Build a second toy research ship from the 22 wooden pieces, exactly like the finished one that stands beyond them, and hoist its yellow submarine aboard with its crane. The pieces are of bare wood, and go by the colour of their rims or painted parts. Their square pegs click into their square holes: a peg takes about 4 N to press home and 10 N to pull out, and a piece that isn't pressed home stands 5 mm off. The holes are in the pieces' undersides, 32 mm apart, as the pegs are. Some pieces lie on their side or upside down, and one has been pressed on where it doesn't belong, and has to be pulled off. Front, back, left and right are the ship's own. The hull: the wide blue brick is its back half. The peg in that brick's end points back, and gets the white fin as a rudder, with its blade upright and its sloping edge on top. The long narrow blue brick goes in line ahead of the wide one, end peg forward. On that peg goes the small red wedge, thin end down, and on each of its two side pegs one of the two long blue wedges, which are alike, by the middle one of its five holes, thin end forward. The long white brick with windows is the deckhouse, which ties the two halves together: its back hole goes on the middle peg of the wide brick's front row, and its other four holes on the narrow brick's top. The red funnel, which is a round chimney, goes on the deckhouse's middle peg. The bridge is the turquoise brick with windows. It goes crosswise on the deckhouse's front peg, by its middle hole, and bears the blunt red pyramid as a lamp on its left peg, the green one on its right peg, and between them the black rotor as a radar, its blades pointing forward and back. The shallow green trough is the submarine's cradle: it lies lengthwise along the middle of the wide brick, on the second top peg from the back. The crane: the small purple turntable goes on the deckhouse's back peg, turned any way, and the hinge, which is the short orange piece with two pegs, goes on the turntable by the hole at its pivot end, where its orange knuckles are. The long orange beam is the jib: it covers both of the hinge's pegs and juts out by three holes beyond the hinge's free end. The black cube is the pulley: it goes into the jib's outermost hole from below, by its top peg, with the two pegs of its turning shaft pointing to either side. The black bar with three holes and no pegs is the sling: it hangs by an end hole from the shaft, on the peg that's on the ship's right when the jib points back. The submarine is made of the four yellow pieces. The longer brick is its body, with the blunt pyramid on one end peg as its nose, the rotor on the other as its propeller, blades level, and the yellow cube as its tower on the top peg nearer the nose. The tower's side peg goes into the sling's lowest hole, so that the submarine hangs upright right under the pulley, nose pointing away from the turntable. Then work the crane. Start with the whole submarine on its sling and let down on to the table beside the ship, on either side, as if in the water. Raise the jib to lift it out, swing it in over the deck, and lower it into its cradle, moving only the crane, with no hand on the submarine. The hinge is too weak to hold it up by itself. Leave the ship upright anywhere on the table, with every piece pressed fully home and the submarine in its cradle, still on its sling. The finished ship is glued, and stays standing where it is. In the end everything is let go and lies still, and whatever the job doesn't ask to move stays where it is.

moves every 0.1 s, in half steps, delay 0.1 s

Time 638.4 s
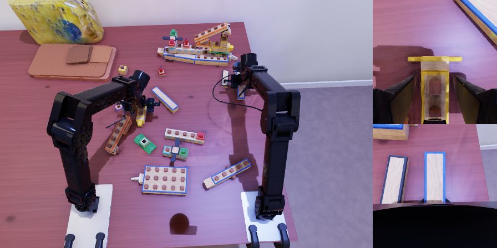C562 R562713416502587550400500503031 L452712379501597525400500506049

R500500498500500500469
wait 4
R498470500 L499484494
R496442501 L499466490
R474444486502506500490 L499458490
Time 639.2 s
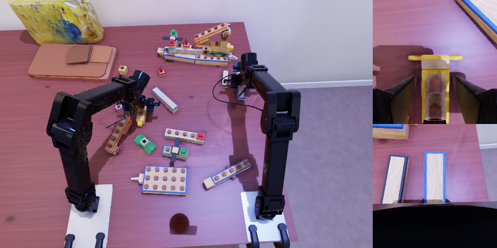C562 R562709415502587549400500503031 L452710378501597525400499506049

R452462467502512500490 L502458491
R440486457499512502490 L500466492
R442494459499514502490 L500478494
R447494462502516501490 L500490498
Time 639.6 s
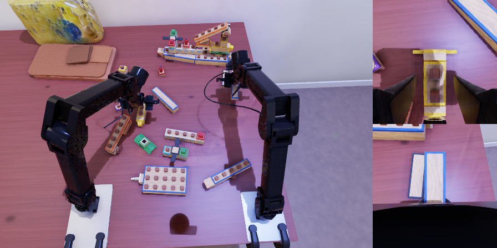C562 R551704408504587548400500508031 L452704377501597525400500506049

R447496460502516500490 L500496500
R465496478502512501490 L500496502
R465494478504512501490 L500496502
R461496469504514499490 L500496500
